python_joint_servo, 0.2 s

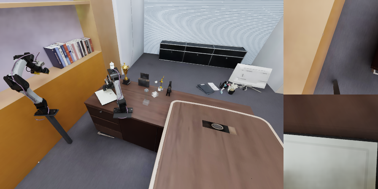R joints 26 107 55 -3 -17 -6, 365 -170 21, 37 50 -79, 64 -75 -18, 91. L joints 12 76 98 -83 7 11, 273 438 312, 48 -2 -87, -1 -100 1, 94. Camera -829 -583 908, 77 -1 -64, -2 -100 -1
right.servo_j([0.456, 1.875, 0.961, -0.045, -0.288, -0.099])
right.gripper.move(0.091)
left.servo_j([0.211, 1.331, 1.709, -1.456, 0.116, 0.186])
left.gripper.move(0.094)

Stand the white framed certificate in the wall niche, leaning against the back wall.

right.servo_j([0.467, 1.879, 0.965, -0.039, -0.320, -0.107])
right.gripper.move(0.092)
